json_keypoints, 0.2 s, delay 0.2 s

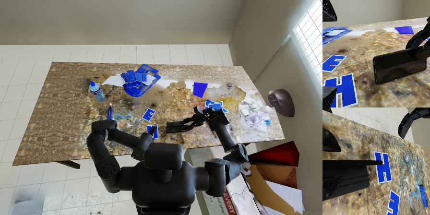R 409 -147 66, -19 80 -57, 97 9 -20, 41. L 342 62 141, 81 -29 -50, -48 17 -86, 105. Camera -82 0 1311, 47 1 -88, 1 -100 -1
{"right": {"points": [432.0, -243.1, 134.4, 379.1, -149.7, 72.6, 438.4, -144.1, 60.3]}, "left": {"points": [244.2, 97.3, 201.1, 312.1, 72.7, 86.6, 371.6, 51.8, 194.7]}}

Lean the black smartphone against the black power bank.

{"right": {"points": [432.3, -242.6, 135.4, 378.6, -148.7, 75.0, 438.9, -142.6, 62.4]}, "left": {"points": [244.9, 97.9, 201.8, 312.9, 73.3, 87.3, 372.2, 52.3, 195.6]}}
